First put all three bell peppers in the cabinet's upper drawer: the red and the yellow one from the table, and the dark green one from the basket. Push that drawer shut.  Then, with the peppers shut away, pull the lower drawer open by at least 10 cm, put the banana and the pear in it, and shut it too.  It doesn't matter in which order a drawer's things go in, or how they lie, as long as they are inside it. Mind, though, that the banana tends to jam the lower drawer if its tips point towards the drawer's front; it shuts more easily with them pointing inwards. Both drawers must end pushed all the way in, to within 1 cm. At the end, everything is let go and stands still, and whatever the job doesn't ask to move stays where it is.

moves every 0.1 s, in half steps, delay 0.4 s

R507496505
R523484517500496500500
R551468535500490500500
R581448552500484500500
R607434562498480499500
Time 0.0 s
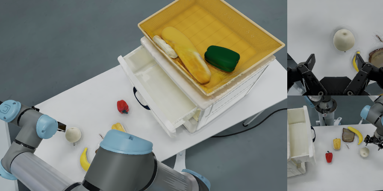C565 R359726312500600503400500507088

R631424567498478499500
R652416567498476499500
R669412562500472500500
R681408554500470500500
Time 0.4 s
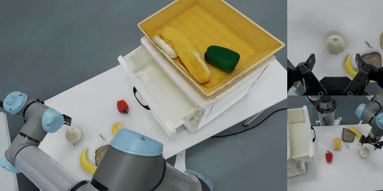C565 R369720319500600502400500500088

R687410542500468500500
R691412528498470499500
R690418513498470499500
R682424499498472499500
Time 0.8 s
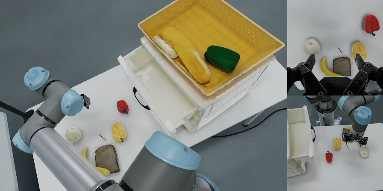C565 R398705331500600501401501484088

R668432487499472502500
R649440480499474502500
R630450475499478502500
R604460475500482500500
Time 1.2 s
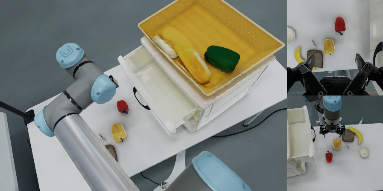C565 R437688336501600500407501463088

R577472478500486500500
R546482486500492500500
R522492493
R505496498
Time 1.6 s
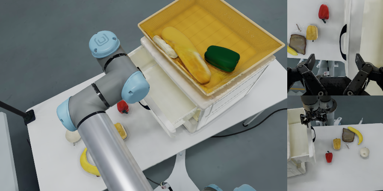C565 R461679332500600500414500449088

hold
hold
hold
R501510498
